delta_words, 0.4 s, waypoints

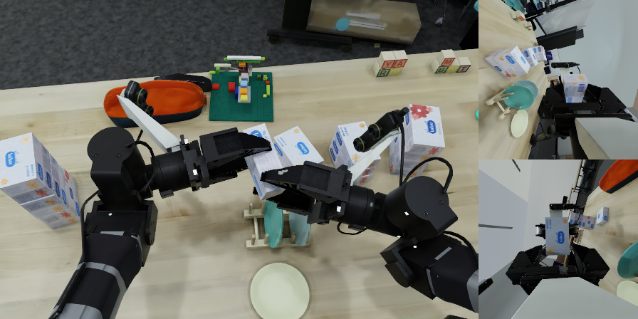R 39 498 243, -96 -13 23, -7 97 24, 90. L 27 487 290, 96 0 29, 8 -97 -23, 60. Camera 768, 0 87 49, 100 0 0

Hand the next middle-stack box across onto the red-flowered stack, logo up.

R up 4 away 4 tipaway 0 open 1 L right 0 tipaway 0 close 17
